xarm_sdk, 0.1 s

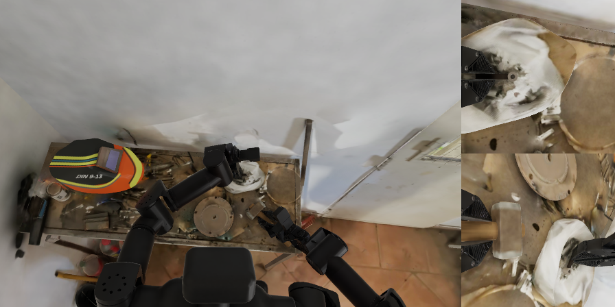R 342 -159 27, 47 51 -72, 73 -69 -1, 26. L 522 -45 35, 3 -27 -96, -99 -11 0, 7. Camera 50 -25 1282, 41 2 -91, 7 -100 2
right.set_servo_cartesian([342.1, -159.2, 27.2, -179.0, -43.9, 46.0])
right.set_gripper_position(211)
left.set_servo_cartesian([522.3, -45.4, 34.7, -179.9, -15.9, -83.6])
left.set_gripper_position(60)

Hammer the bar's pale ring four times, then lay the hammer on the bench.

right.set_servo_cartesian([344.4, -161.9, 26.4, -179.6, -43.8, 46.2])
right.set_gripper_position(0)
left.set_servo_cartesian([522.4, -45.3, 34.7, -179.9, -15.9, -83.6])
left.set_gripper_position(0)
